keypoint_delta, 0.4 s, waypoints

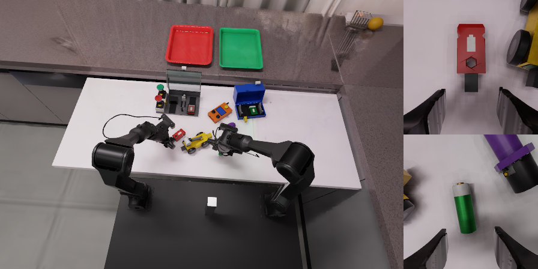R 124 925 401, 5 97 26, 94 4 -33, 43. L -136 934 457, 31 90 31, 70 0 -71, 49. Camera 995, 2 89 46, 100 -2 0

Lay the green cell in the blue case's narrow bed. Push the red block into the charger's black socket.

R491518484499488530514482549 L499505498501502494495501501
